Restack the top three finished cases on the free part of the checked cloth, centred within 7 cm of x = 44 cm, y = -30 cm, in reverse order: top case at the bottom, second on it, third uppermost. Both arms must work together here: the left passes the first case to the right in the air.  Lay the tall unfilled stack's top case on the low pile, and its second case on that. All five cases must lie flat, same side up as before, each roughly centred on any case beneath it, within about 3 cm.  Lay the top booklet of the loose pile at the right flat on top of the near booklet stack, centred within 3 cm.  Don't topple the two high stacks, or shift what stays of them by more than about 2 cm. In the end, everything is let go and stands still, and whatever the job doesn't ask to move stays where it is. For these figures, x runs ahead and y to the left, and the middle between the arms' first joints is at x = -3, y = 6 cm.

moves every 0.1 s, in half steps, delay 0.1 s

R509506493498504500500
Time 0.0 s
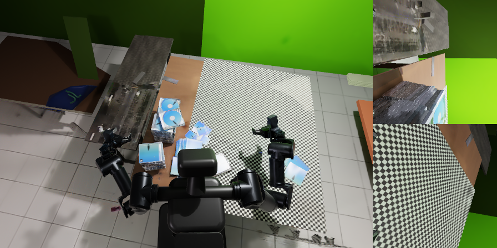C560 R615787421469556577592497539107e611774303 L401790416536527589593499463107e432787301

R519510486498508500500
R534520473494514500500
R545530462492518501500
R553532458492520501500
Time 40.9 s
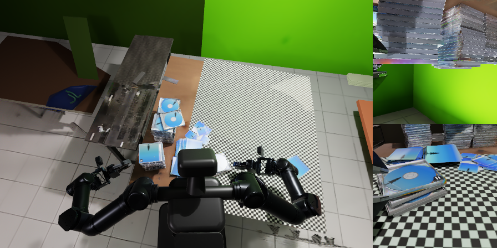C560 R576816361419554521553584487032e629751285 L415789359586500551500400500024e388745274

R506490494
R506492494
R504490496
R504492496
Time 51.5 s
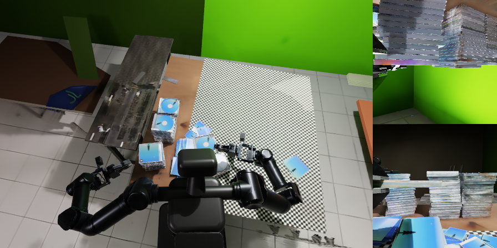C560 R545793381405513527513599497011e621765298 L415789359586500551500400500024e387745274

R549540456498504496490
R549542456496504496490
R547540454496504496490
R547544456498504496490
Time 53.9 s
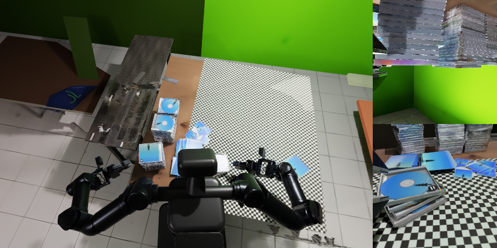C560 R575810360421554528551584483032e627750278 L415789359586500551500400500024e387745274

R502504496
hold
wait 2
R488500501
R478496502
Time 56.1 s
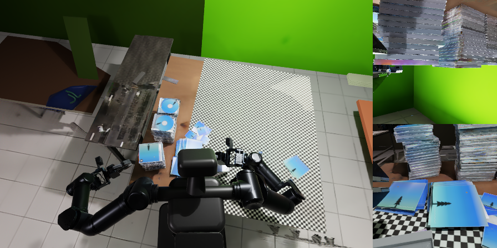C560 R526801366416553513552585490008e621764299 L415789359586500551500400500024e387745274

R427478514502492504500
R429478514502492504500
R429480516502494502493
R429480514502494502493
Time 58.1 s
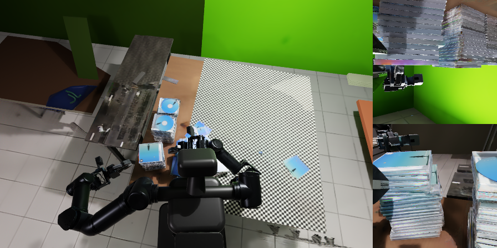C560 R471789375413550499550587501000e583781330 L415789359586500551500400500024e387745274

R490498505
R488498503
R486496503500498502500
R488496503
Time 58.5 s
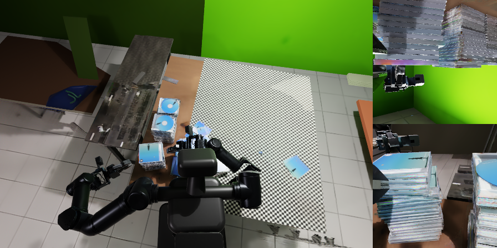C560 R469789375413550498550587501000e583780333 L415789359586500551500400500024e387745274

R494496502
R498498500e505494510
Re507494509
hold
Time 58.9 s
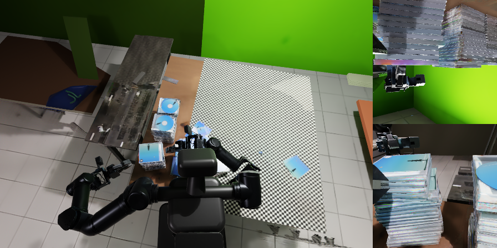C560 R468788375413549498549587501000e582779334 L415789359586500551500400500024e387745274

hold
hold
R492498501
R488500499
R476500498
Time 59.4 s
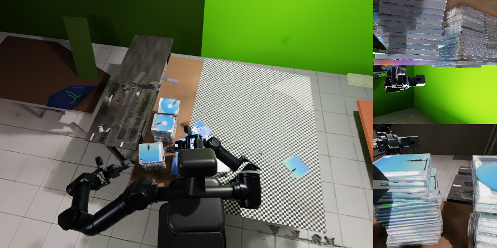C560 R468788375413550498550587501000e582779335 L415789359586500551500400500024e387745274

R470502498
R466500497e485492519
R466500499e488490523
R470502496
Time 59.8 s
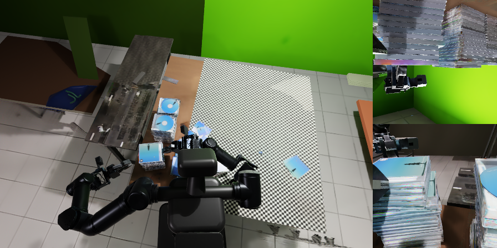C560 R462788375413549498549587501000e579779336 L415789359586500551500400500024e387745274

R468502497
R470500496
R474500498e489490519
R486496499e504486522
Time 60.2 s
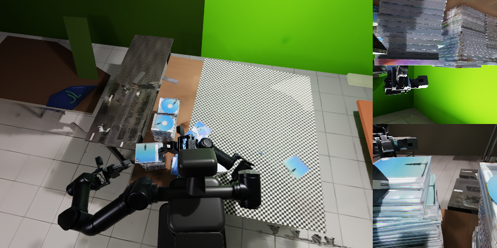C560 R456788375413549498549587501000e575778339 L415789359586500551500400500024e387745274

R500494500
R516482503
R526470504
R527470506
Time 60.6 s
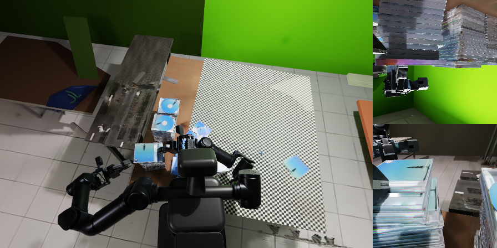C560 R457784374413550497550587501000e577776341 L415789359586500551500400500024e387745274

R520476504e525486514
R510488503e517488513
R504498504
hold
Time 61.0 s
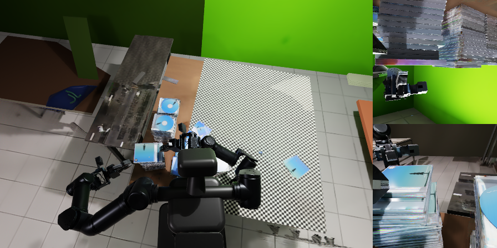C560 R460781375413549498549587501000e581775342 L415789359586500551500400500024e387745274

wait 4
R512500501500500502514 L506500506
R524500502500502504506 L511500511
R545500506500504506505 L524498520
R559500505501504508500 L532498528
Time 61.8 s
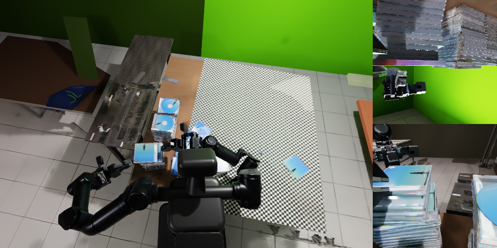C560 R463781375412548498548588501006e584774341 L417789360586501551500400501024e388745274

R569500509501506510500 L530496524502500500492
R571500506501508510500 L524498520502500500492
R573504506501508510507 L515496511502500498484
R573502504501506510507 L506496506500500498488
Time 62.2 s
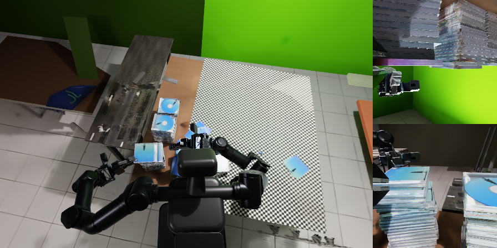C560 R476780377409540503540591501006e596773335 L422789365586500551500400500016e388747275

R573504506499506508508 L500480502500500500487
R571502506501506510505 L498462500502500500490
R571504506501506510506 L496456498502500500490
R573504506501506508500 L498462496500500500490
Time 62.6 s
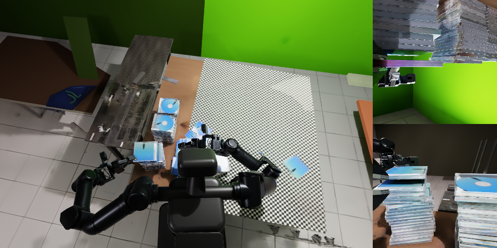C560 R490779379406532507533595500015e607770328 L422784365586500551500400500011e388746275

R573504506501506508506 L498480498
R571502506501506510505 L500492498
R571504506499508510506 L500498500e492486501
R573506506499508508500 Le492484503
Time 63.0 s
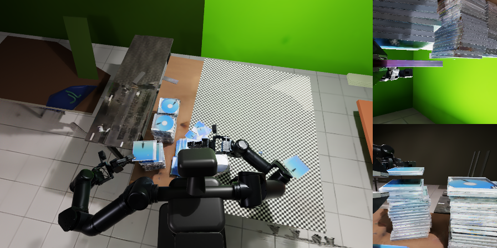C560 R504778380404524511524597500021e617765321 L421781365586500552500400500011e388745274

R573508504501506508500
R571506506501506508500e527478466
R571506506499506508500e526480468
R571506506499508510500
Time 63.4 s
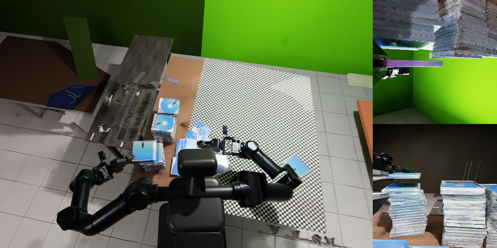C560 R517777382402516515517599500024e624759315 L421781365586500551500400500011e387743274

R573506508501508508500
R571506506501506508500
R569506507499506508500
R563506505498506506500
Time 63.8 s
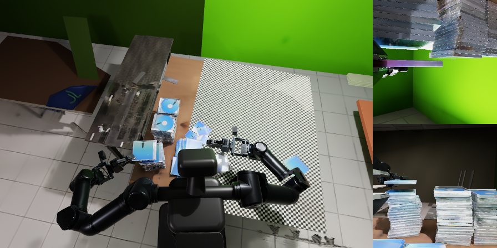C560 R531776384402508519508600500024e628755310 L421781365586500551500400500011e387743274

R544506502500504504500
R536506501500502504500
R532504501498502504500
R530504504498504502500
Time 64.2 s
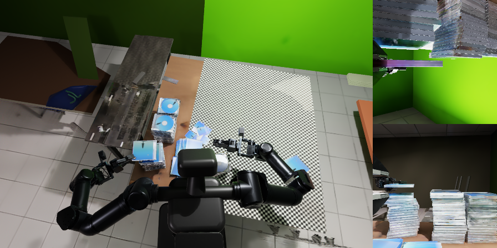C560 R540777384402504522504600500024e630752308 L421781365586500551500400500011e387743274

R524502500500502502500
R520504498500502502500
R512504499
R510504499
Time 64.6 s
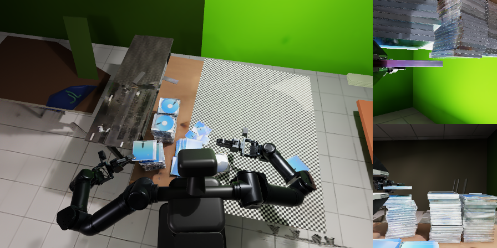C560 R545777385403502524502600500024e631750307 L421781365586500551500400500011e387743274

R512502501500500502500
R516502501
R514502501
R510500501500502502500
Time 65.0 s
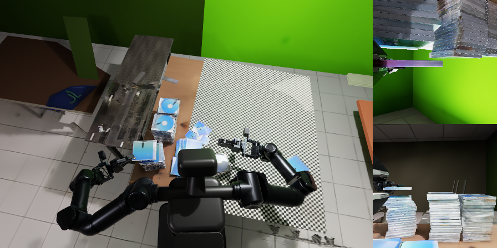C560 R547777385403500524500600500024e631750307 L421781365586500551500400500011e387743274

R504502500 Le496490500
R502504498 Le496490500
hold
hold
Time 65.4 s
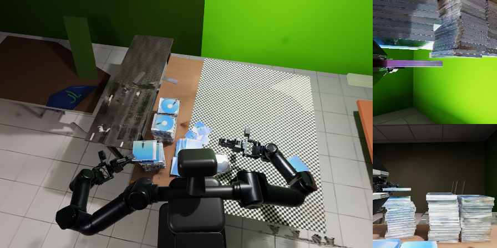C560 R548776385403499525499600500024e632749307 L422781365586500551500400500011e386742274

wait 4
L510494501
L520488504
L541482511
L555478516500502500490
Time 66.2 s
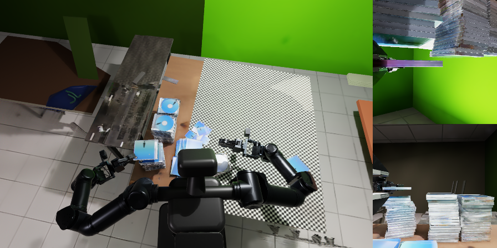C560 R548777385403500525500600500024e632749306 L425779366586500552500400500011e386742273

L565480515
L567486515
L571490514500504500490
L572492516
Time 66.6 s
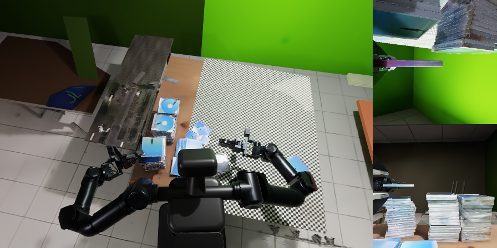C560 R548777385403500525500600500024e632749306 L437776369586501551500400501011e387743273

L572490516
L572492516502504498490
L572492516
L572492516
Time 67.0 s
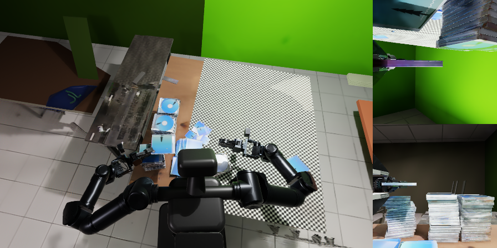C560 R548777385403500525500600500024e632749306 L453775374587500550500400500011e387745276

L574492516500504500490
L574494516
L574494516
L575494514502504498490
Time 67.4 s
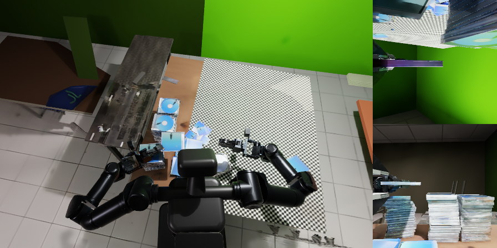C560 R548777385403500525500600500024e632749306 L467774377587501549501400501011e387748281

L573492514
L573494514502504498490
L575494514e530554528
L574494516e536558525
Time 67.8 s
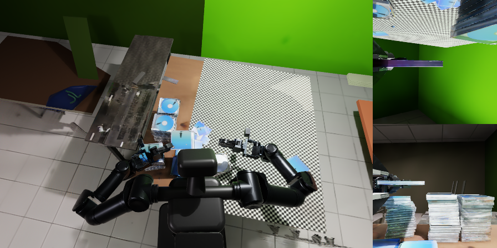C560 R548777385403500525500600500024e632749306 L480774380588501547501400501011e390755286

L574494516502504498490
L573494514
L571498512
L567500509
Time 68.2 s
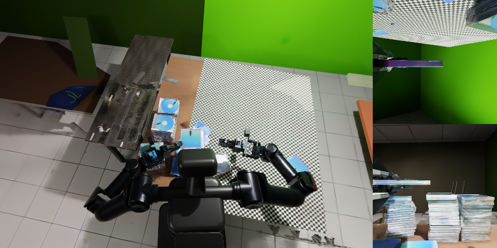C560 R548777385403500525500600500024e632749306 L496774383589501546501400500011e397766291

L548502504
L537502505500502498490
L533504505
L530504504
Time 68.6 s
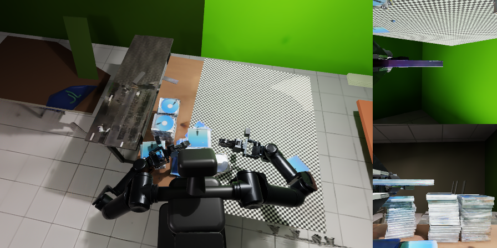C560 R548777385403500525500600500024e632749306 L504775383589500545500400500011e403771294

L524504502
L520506500
L514506501
L514508499
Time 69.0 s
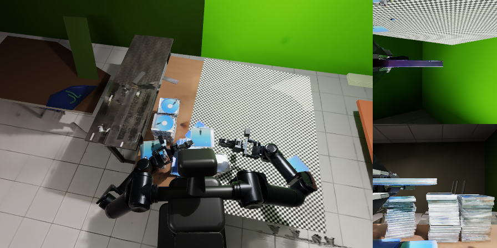C560 R548777385403500525500600500024e632749306 L508775384590499545500400499011e406774295

L514510499
L516510499498502500490
L516512499
L512512499
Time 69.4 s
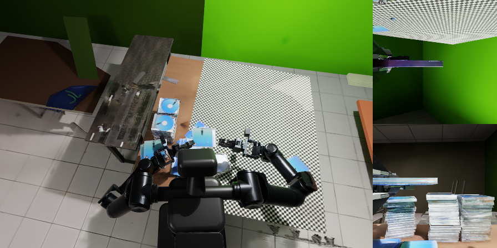C560 R548777385403500525500600500024e632749306 L511775384590499544500400499011e407775296

L508512497
L504512498
L502512500
L502512500
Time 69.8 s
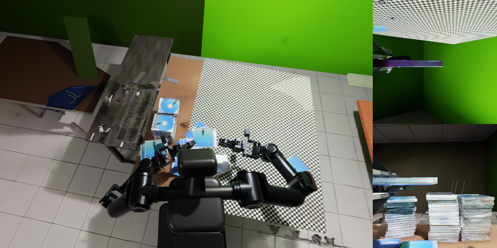C560 R548777385403500525500600500024e632750306 L512775384590499544500400499011e408776296

L502510500
L502510498
L502508498
L502508500
L502508500
L500508500
L500508498
L500508498
L500508498
L500508498
L500508500
L500508500
R492500501 L500506498
R486500503 L500506498
R478496506 L500506500
R477494508 L500506500
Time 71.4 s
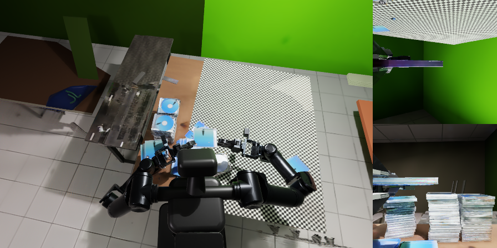C560 R547777385403500525500600500024e631750307 L512775384590499544500400499011e408776296

R478494506 L500506498
R484496505 L500506498
R486496503500498500496 L500506500
R486496503 L500506500
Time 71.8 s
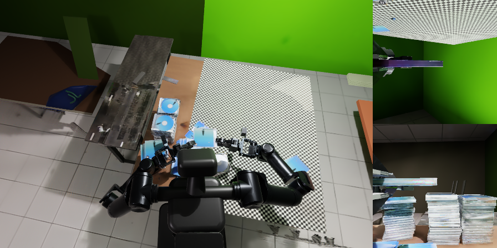C560 R543777386403500524500600500023e630753308 L512775384590499544500400499011e408776296

R486496505 L500506498
R486496505 L500506498
R492496503500500500487 L500506500
R496496500500500500487 L500506500
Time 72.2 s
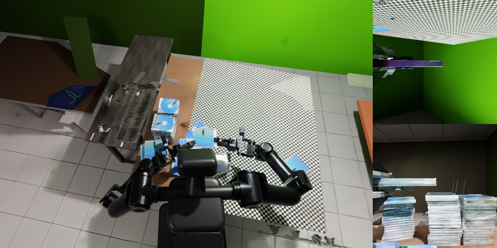C560 R540776387403500524500600500018e629754309 L512775384590499544500400499011e408776296

R498498502500500500484 L500506498
R498500500500500500490 L500506498
R500500500500500500490 L500506498
R500500500500500500490 L500506498
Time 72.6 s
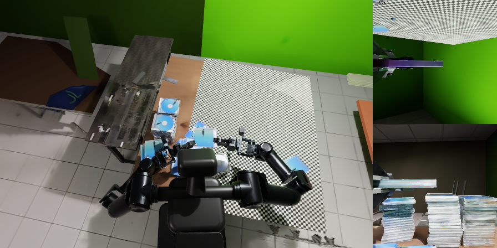C560 R540776387403500524500600500011e629754309 L512775384590499544500400499011e408776296

L500506498
L500506498
L500506498
L500506498
L500506498
L500506498
L500506498
L500506498
L500506498
L500506498
L500506498
L500506498
L500506498
L500506498
L500506498
L500506498
L500506498498500500508
L500506498
L500506498
L500506498
L500506498
L500506498498500500514
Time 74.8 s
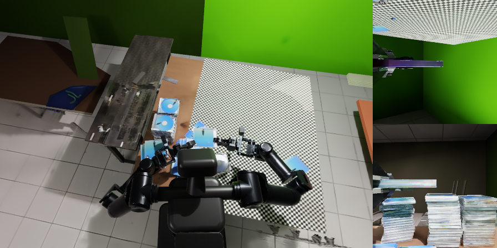C560 R540776387403500524500600500011e629754309 L512775384590499544499400500011e408776296

L500506498498500500514
L500506498500500502510
L500506498
L500506498
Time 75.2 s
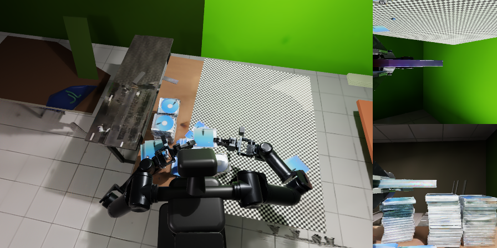C560 R540776387403500524500600500011e629754309 L512776384590499544500400499023e408776296

L500506498
L500506498
L494506496498500500506
L489506493498500500506
R510508503500506498490 L467508485
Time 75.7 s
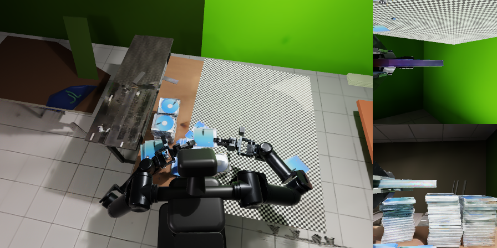C560 R540776387403500524500600500011e629754308 L512775383590499544499400499027e407775296

R523518506500510498490 L448508478502500504500
R539534507498514496490 L436504475511502511500
R549544510496518496490 L436492473521506514500
R555548512494520496490 L432492477526508520493
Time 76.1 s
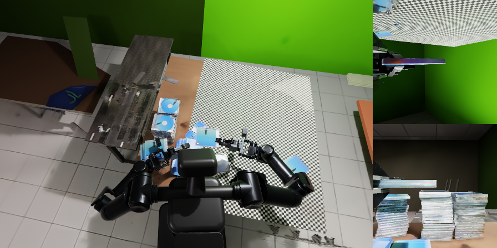C560 R547781389406502533502600500011e630752305 L500777378591501542504400494029e399767291

R555550510494520494490 L430492481528508522493
R557550512496522494490 L430490483532508524491
R557550510496522496490 L433492485530508524495
R555550508496520496490 L433492487530508522493
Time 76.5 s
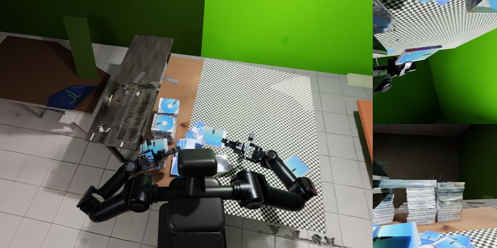C560 R556789392411505545504600497011e631751300 L488777375592506538517404476021e390756289

R555550510496520496490 L433494487530510522495
R555548512496520496490 L431494489528510524492
R555548512496522496490 L431494491530508524494e493472468
R555546512496522496490 L433494493530508522494e503486464
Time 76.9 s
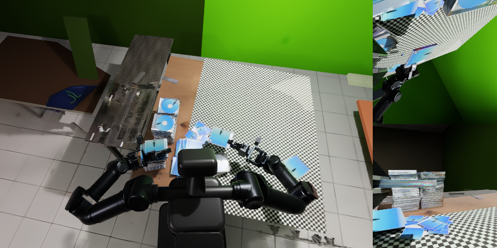C560 R567798395419509557506600494011e631751296 L473777373593513534529415455012e384745285

R555548510496520496490 L433492495530508522500
R555548510496520496490 L430494500530508522500
R555546512496522496490e484522481 L430496500530506522500
R555546512496522496490e482524481 L430498502530506522494
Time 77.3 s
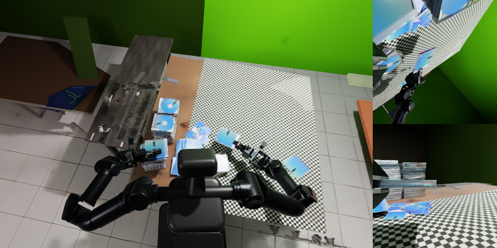C560 R578807397428513568508599490011e629753293 L459778371592521532537431437006e385743278

R555546512496522496490 L432496501530508522494
R555546512498520496490 L430498502530508522500
R555546512498520496490 L430498504530506522500
R551544514498520496490 L432502503530506522500
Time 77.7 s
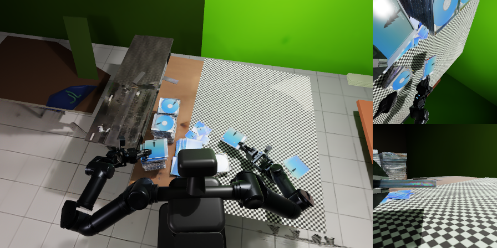C560 R590816399439516578509599487011e626757291 L445779371591528532542452423000e386742273

R547544512498520496490 L432504503530508522500
R531540512496514498506 L432510503528508522500
R517536511496508498500 L434514505530506522500e511520493
R505526512489502493514 L456512505521504514500e512520495
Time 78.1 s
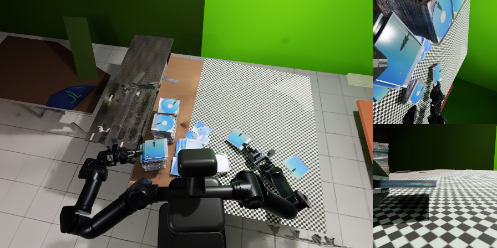C560 R598825401449520584510598483011e624761291 L431782371587536533543476413000e388742270

R497518510481502487500 L479506508515504507500
R495504510475500484510 L487504507513504509500
R494502506471498482500 L484506505511502509500
R500500502472498482508 L484506505511504507500
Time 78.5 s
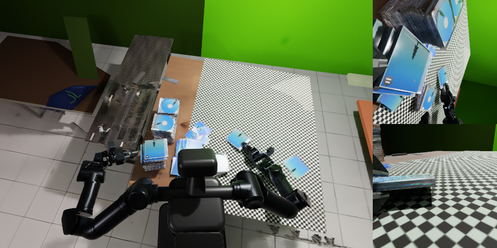C560 R598829403453538579519593467023e625760292 L425785371585538535542487410000e389745270

R502500496475500484508e510484495 L484506505513504507500
R514500475485500489507e511482481 L488506505511504507500
R523496460494500494500 L492504505508502505500
R521504466 L498498504506502504500
